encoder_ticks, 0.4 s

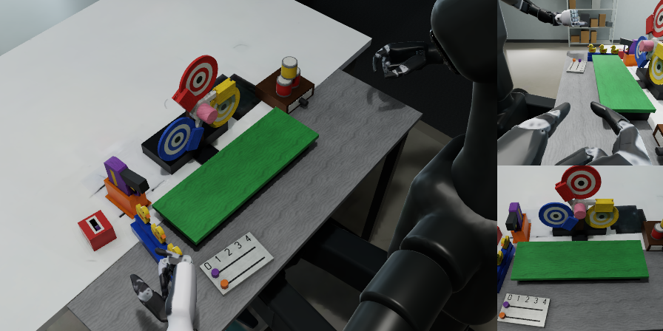R joints -8 -67 13 3 57 -4 32, 373 -317 193, -4 98 -18, 100 4 0, 22, tips 12 99 168, 13 140 185, -2 93 119, -22 96 123, -41 100 123. L joints 11 77 -12 -15 110 25 36, 371 380 197, 95 13 -28, 15 -99 5, 50, tips 30 97 166, 32 168 174, 30 105 106, 50 108 102, 68 113 99. Camera -67 579 1036, 43 -45 -78, -72 -70 0
1961,1286,2193,2083,2696,2003,2414,22,12,99,168,13,140,185,-2,93,119,-22,96,123,-41,100,123,2177,2928,1915,1874,3298,2327,2453,50,30,97,166,32,168,174,30,105,106,50,108,102,68,113,99

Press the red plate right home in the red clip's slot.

1962,1285,2190,2082,2697,2001,2411,28,12,100,167,13,139,185,-2,93,119,-22,96,123,-41,100,123,2231,2898,2004,1902,3288,2295,2519,56,30,97,166,32,168,174,30,105,106,50,108,102,68,113,99
